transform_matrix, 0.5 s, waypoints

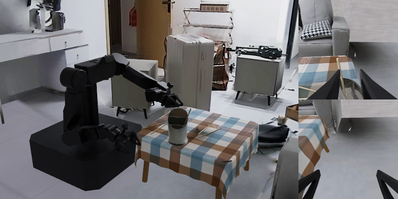R 554 -228 40, 93 0 -36, -1 -100 -3, 99. L 680 44 225, 98 -18 -12, -17 -98 9, 33. Base. Camera 1409 -1406 845, -51 79 -34, 84 54 0
right matrix: 0.357 -0.013 0.934 0.554 -0.031 -1.000 -0.002 -0.228 0.934 -0.028 -0.357 0.040; gripper: 0.099
left matrix: 0.130 -0.167 0.977 0.680 0.072 -0.981 -0.178 0.044 0.989 0.094 -0.115 0.225; gripper: 0.033
base: 0.000 0.000 0.000

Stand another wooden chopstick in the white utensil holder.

right matrix: 0.356 -0.013 0.934 0.555 -0.031 -1.000 -0.002 -0.228 0.934 -0.028 -0.356 0.040
left matrix: 0.239 -0.531 0.813 0.584 -0.365 -0.825 -0.431 0.054 0.900 -0.194 -0.391 0.204; gripper: 0.034
base: 0.000 0.000 -0.001
